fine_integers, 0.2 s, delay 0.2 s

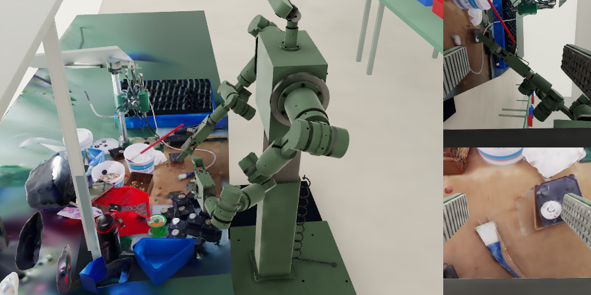R 443 -180 91, 61 -10 -79, -22 -97 -4, 84. L 400 172 276, 19 -97 -16, -2 -17 99, 83. Base. Head 0 55. Camera 435 1523 1288, -8 -82 -56, -100 10 0
44325,-18027,9133,29174,-3473,10172,8361,40015,17163,27624,17333,1172,1792,8292,0,0,0,3,9588

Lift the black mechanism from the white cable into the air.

41234,-23374,8125,28744,-2759,10430,8508,40026,17141,27625,17329,1173,1787,8520,0,2,-14,0,9583
